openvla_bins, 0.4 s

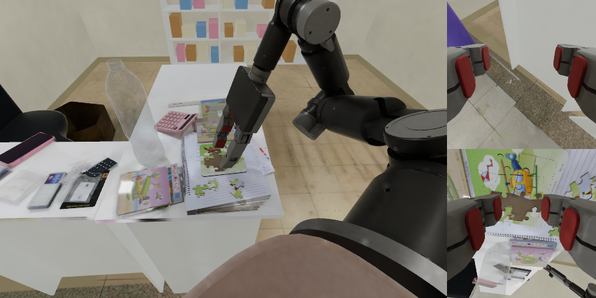R -5 18 670, -32 70 64, 26 71 -65, 69. L -717 478 593, -51 10 86, 74 -46 49, 106. Base. Head -44 45. Camera 532, 0 -71 -70

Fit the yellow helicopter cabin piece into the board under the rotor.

128 114 103 135 126 78 254 128 128 128 128 128 128 255 128 128 128 128 128
